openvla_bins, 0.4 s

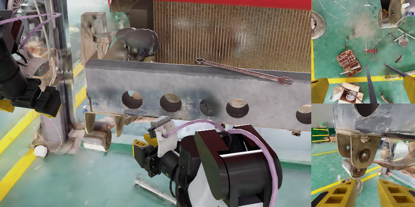R -31 91 991, -64 -44 63, 77 -38 52, 26. L -277 15 913, 13 57 81, 96 12 -24, 94. Camera 2178, 0 -87 -49

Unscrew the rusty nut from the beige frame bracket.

121 125 133 132 122 128 69 128 128 128 128 128 128 255
